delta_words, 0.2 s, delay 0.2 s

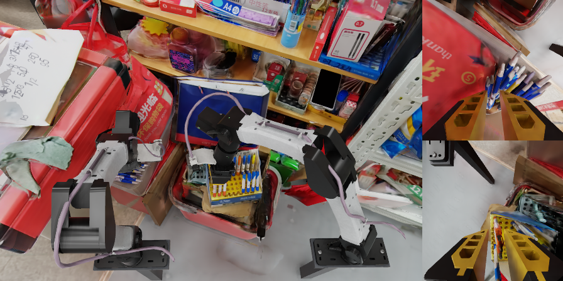R 9 886 368, -26 92 -30, -18 26 95, 24. L -255 895 435, -18 93 31, 16 34 -93, 18. Camera 959, 0 87 49, 100 0 0

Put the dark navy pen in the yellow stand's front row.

R right 0 open 1 L right 8 up 11 near 3 tipnear 7 cw 9 tipleft 2 close 6
